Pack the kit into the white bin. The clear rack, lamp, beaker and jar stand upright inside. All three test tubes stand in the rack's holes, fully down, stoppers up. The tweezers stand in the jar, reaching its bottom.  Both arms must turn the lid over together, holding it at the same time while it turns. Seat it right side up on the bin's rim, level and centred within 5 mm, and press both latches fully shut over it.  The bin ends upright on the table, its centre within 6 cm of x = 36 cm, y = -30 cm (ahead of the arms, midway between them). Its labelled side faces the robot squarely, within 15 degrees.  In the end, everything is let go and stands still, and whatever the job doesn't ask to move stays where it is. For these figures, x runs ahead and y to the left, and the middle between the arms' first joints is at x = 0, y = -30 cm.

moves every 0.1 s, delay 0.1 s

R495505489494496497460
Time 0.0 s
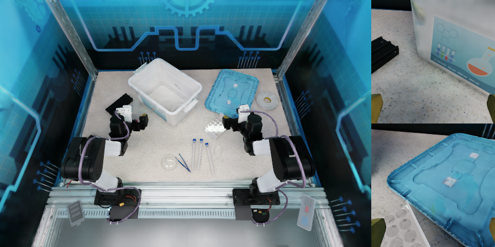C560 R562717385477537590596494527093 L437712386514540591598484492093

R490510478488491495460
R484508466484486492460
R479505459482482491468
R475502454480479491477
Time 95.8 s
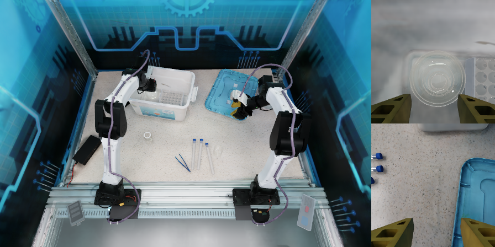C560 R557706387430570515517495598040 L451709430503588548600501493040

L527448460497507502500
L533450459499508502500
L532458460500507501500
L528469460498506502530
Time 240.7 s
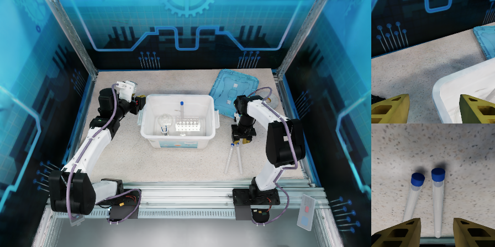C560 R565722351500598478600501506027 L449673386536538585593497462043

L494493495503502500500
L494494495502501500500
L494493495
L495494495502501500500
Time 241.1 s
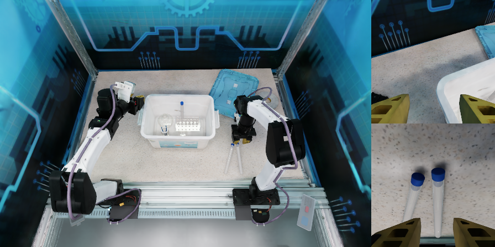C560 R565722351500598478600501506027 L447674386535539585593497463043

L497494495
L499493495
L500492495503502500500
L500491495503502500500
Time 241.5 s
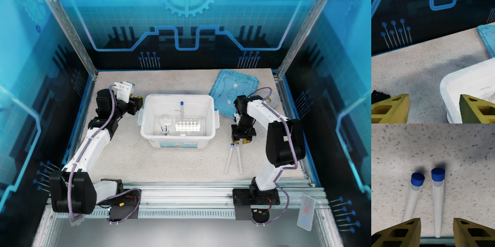C560 R565722351500598478600501506027 L446674386534539586593497464043

L500491495503502500500
L501491495503502500500
L501491495503502500500
L501492496
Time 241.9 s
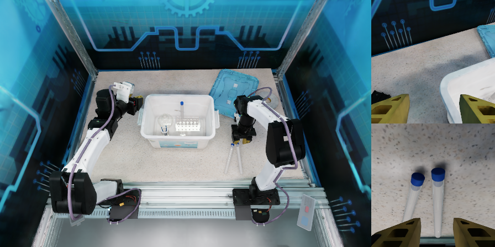C560 R565722351500598478600501506027 L446674386534538586593497464043

L501496498
hold
hold
hold
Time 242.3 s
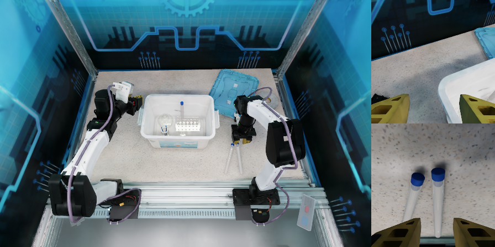C560 R565722351500598478600501506027 L446672385536537586593498463043

hold
R500507501497499501500
R500515502495499501500
R501524502491499501500
R501531502488499501500
R501531503489499501500
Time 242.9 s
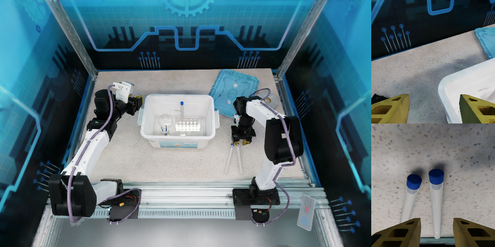C560 R566726350501596472600500505027 L446672385536537586593498463043

R499526506491499501500
R498519510495499502500
R497515512497499502500
R498510512
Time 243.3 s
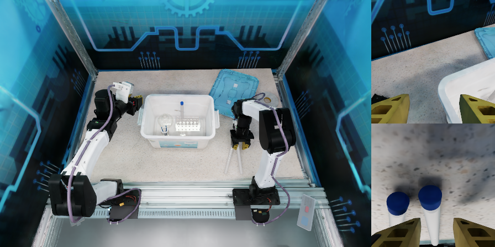C560 R567733348503591459600499505027 L446672385536537586593498463043

R497508511
R497506511
R497505511
R497505511
R497505511
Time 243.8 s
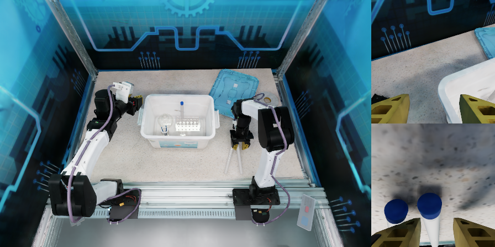C560 R567734349503591458600499505027 L446672385536537586593498463043

R498505508501500502495
R498504505501500502495
R498503503501500502490
R498502503501500501490
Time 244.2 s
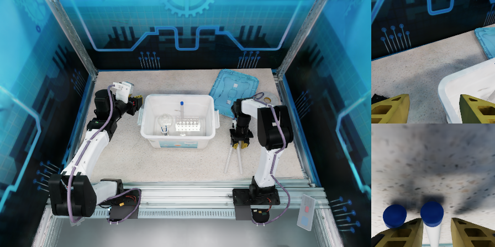C560 R567735350502591458600500506021 L446672385536537586593498463043

R498502503501501501491
R499501502501501500493
R499501501501501500495
R499501501501501500495
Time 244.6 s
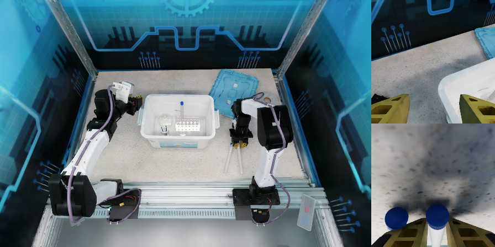C560 R566735351502591459600501506014 L446672385536537586593498463043

R500495498499501500505
R500489494497500500500
R500481493497500500500
R501472491496500499500
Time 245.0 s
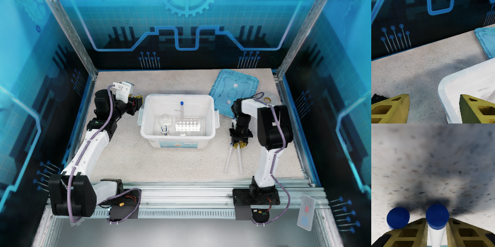C560 R566735351501591460600501506014 L446672385536537586593498463043

R502467490496500499500
R502464489496500499500
R502467491498500499500
R501470493500500499500
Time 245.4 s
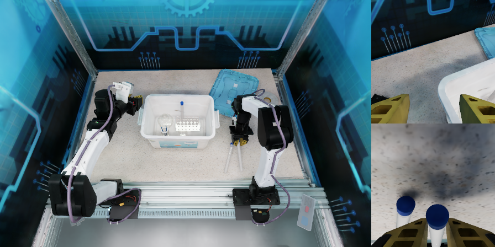C560 R566731353501592460600502506014 L446672385536537586593498463043

R502476491
R502479490
R502482489
R502482489
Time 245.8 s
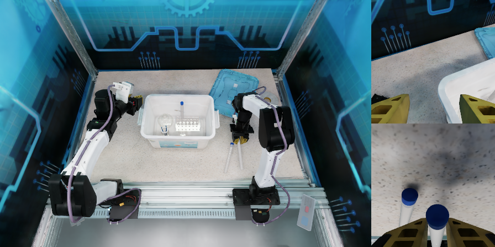C560 R566729354501592461600502506014 L446672385536537586593498463043

R502483489
R502483489
R502485490
R502490492
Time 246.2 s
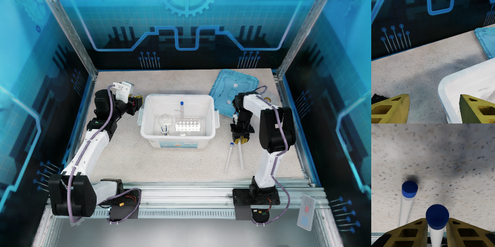C560 R566726353501592461600502506014 L446672385536537586593498463043

R501495494
R501499497
hold
hold
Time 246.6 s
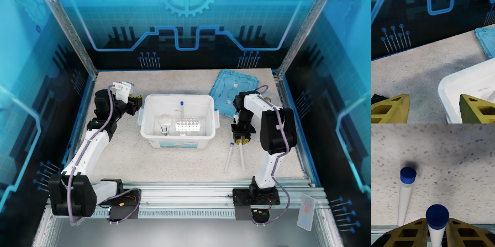C560 R566724351501591459600502506014 L446672385536537586593498463043

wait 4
R500480499502502499500
R498459497504503499500
R495447502512504499500
R492445506518504499500
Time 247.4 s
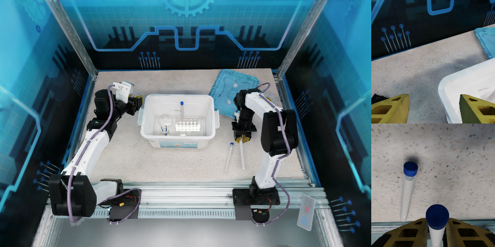C560 R566718352500593463600501503014 L446672385536537586593498463043

R489450506521502500500
R488455509522502500500
R489456512524502499500
R490454516525502498500
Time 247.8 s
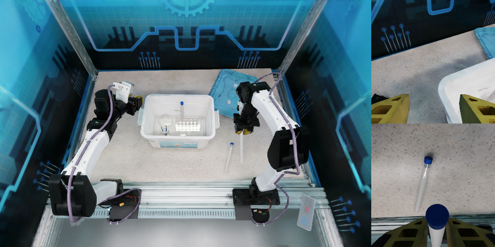C560 R562700353498599486600502501014 L446672385536537586593498463043

R489451518526502498500
R489448520527502497500
R487445523528502498500
R486441526529502498500
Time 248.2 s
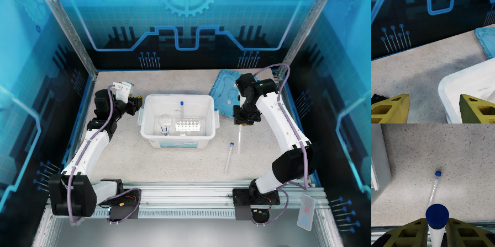C560 R558684356498599512600502501014 L446672385536537586593498463043

R482439530529503499500
R479439533530503500500
R476443536530504502500
R474450539529505503500
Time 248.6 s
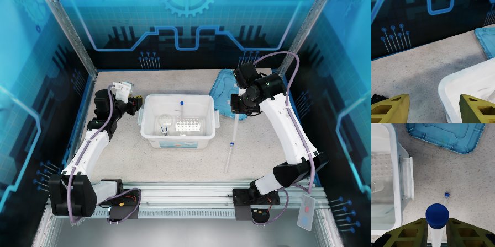C560 R552664361497592539600503502014 L446672385536537586593498463043

R470456544530507504500
R464458550531507506500
R461462552532508507500
R460463553533508509500
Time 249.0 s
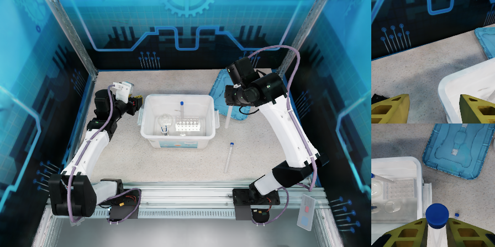C560 R544653366496581558600505500014 L446672385536537586593498463043

R468468547528507508500
R465474547528507508500
R461481548529507507500
R463487543525506506500
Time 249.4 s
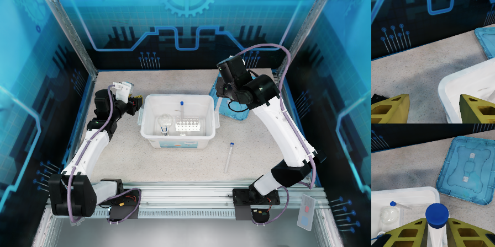C560 R536646373495566575599510498014 L446672385536537586593498463043

R462492543526506506500
R461493544528506506500
R458504541528505504500
R458508538527504502500
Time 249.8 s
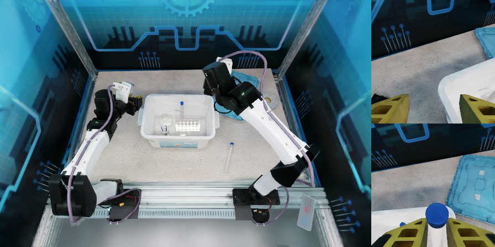C560 R526650380496553584599511498014 L446672385536537586593498463043

R463507534524504502500
R469512530521504501500
R473516525519504500500
R474523521517504499500
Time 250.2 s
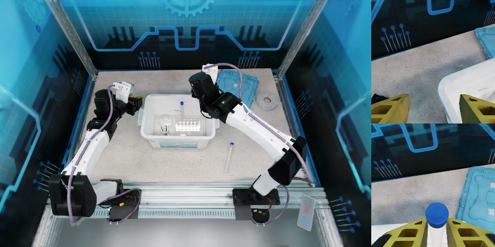C560 R517659386498542591600508499014 L446672385536537586593498463043

R478518518515503500500
R482521513510501499500
R487524508506500498500
R488531505503499497500
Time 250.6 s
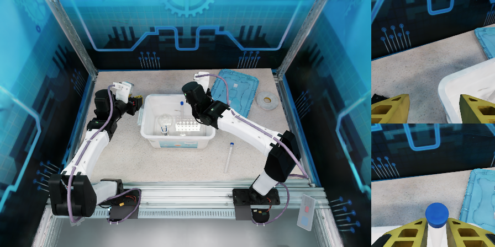C560 R513668389500537593600504499014 L446672385536537586593498463043

R488535504501499497500
R489535504501499497500
R489528505503500499500
R489522506505500501500
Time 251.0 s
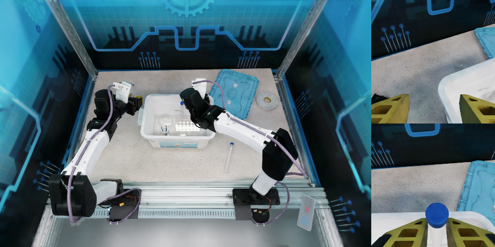C560 R512679388501541591600498500014 L446672385536537586593498463043

R489520506506500502500
R490519507506500502500
R491519506505500502500
R491518506505500502500
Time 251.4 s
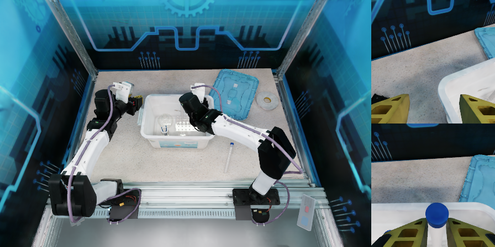C560 R511685388501542591600497500014 L446672385536537586593498463043

R492515505505500502500
R492514505505500501500
R493512505505500501500
R493512504505500501500
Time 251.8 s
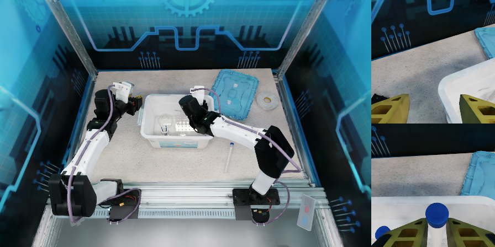C560 R511689388502543590600496500014 L446672385536537586593498463043

R494513504504500500500
R494513503503500499500
R494512503503500499500
R495510503504500500500
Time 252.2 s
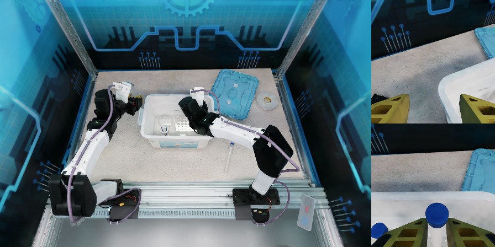C560 R511691388502543590600495500014 L446672385536537586593498463043

R495508503504500500500
R495507503504500500500
R494505504505500501500
R494505504505500501500
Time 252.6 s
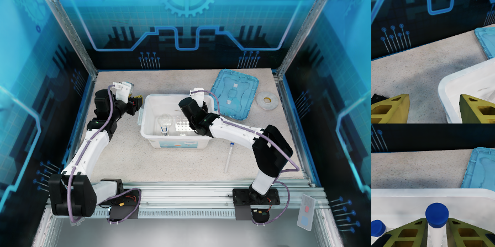C560 R512693387502544590600494500014 L446672385536537586593498463043

R494503504504500501500
R495497505505501502500
R496492505505501503500
R497491504504501503500
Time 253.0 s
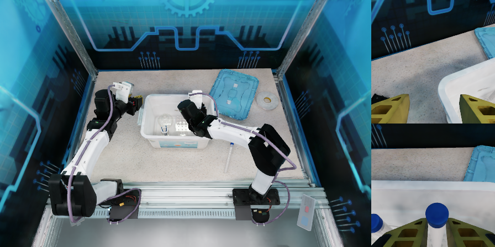C560 R511696387503543590600493501014 L446672385536537586593498463043

R498494503503500502500
R499497501
hold
hold
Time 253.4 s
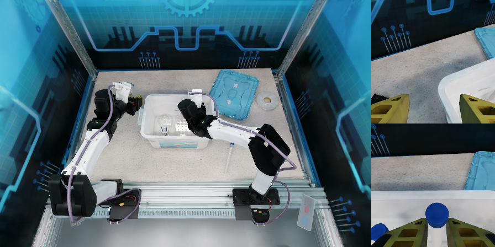C560 R510694388502540592600495500014 L446672385536537586593498463043

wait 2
R500503499
R500504498
R500505498
R499505499
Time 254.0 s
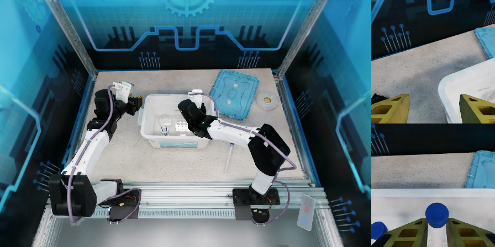C560 R510695388502540592600494500014 L446672385536537586593498463043

R499504500
R499504501
R499506501
R499508500
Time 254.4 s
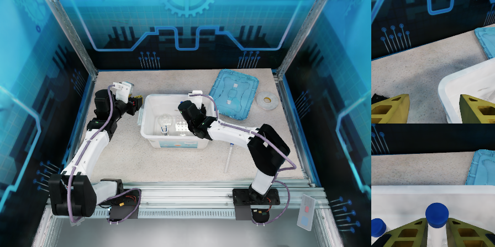C560 R510696388502540592600495500014 L446672385536537586593498463043

R499509500
R499510500
R499510501
R499510501
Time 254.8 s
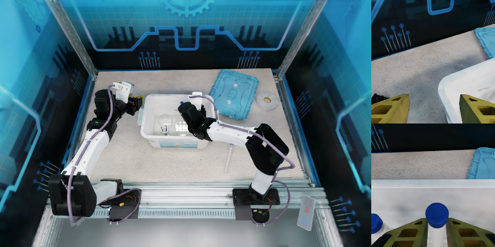C560 R510698388502540592600494500014 L446672385536537586593498463043

R499508501
R500508501
R499508501
R499508501
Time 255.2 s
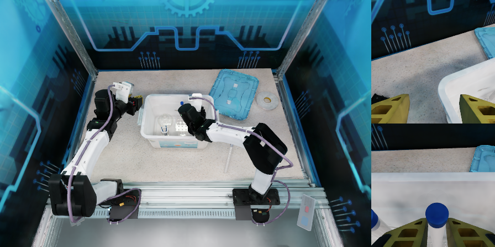C560 R510701388502540592600494500014 L446672385536537586593498463043

R499505501
R500503501
hold
hold
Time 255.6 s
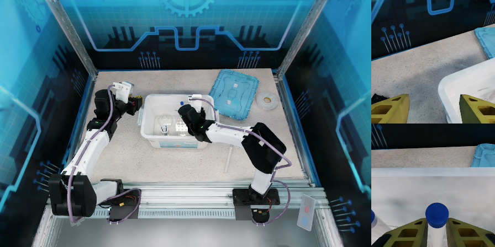C560 R510702388502540592600495500014 L446672385536537586593498463043

hold
R500501501499500500525
R500501501499500501525
R500501501499500501516
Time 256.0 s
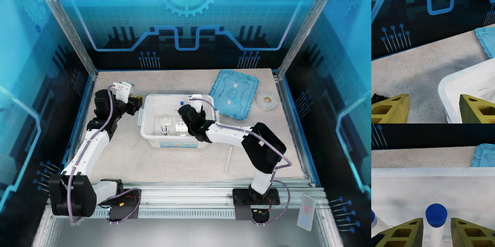C560 R510702388502540592600495500030 L446672385536537586593498463043

hold
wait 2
R505495487497502498500
R510489474495503495500
R512487471495504494500
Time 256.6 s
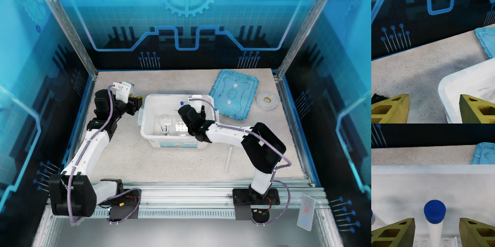C560 R510703387503542591600493500038 L446672385536537586593498463043

R510465475496502496500
R509450483497500497500
R509436486495499500500
R508429484494499502500
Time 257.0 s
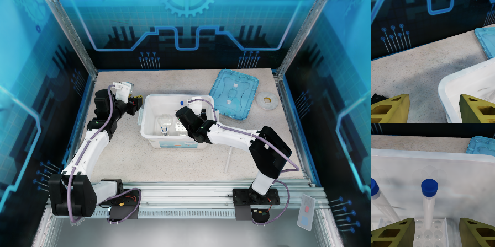C560 R512698381505547588599487501038 L446672385536537586593498463043

R511430477489497506495
R514437471484496508495
R524451465478496511490
R533462461474496512493
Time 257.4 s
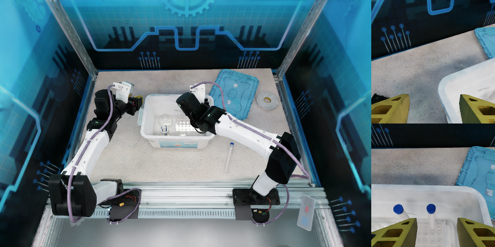C560 R512676377500553585600495504032 L446672385536537586593498463043

R544477460472498512500
R546485459471499511500
R544494459472500510500
R541499461474500509500
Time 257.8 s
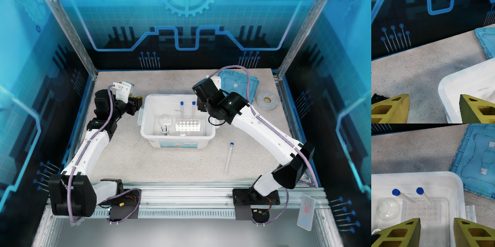C560 R524667371493570571600506503027 L446672385536537586593498463043

R540507462475500508500
R538511463476499508500
R535515465477499508500
R532522465478498506500
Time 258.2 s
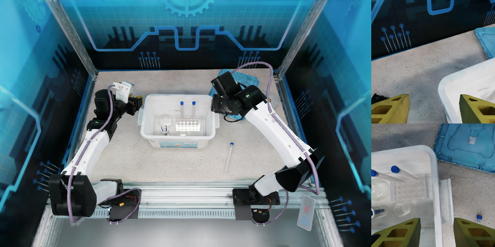C560 R537670366491584553599513496027 L446672385536537586593498463043

R521520469482496504500
R519524470483496504500
R519525472483497505500
R519523474485499504500
